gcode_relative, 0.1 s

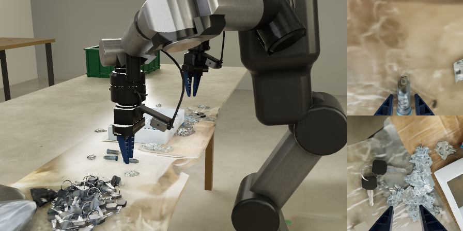R 279 -189 91, 3 13 -99, 39 91 13, 27. L 333 282 15, -1 0 -100, -3 100 0, 21. Camera -56 1169 401, 27 -92 -27, -96 -28 0

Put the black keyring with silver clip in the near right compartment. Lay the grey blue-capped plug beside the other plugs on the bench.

T1 G91 G1 X-6.0 Y-7.7 Z-4.0 A-1.5 B0.6 C-0.9 S26.8
T2 G91 G1 X-2.0 Y-5.2 Z9.6 A0.1 B0.1 C-0.6 S21.9
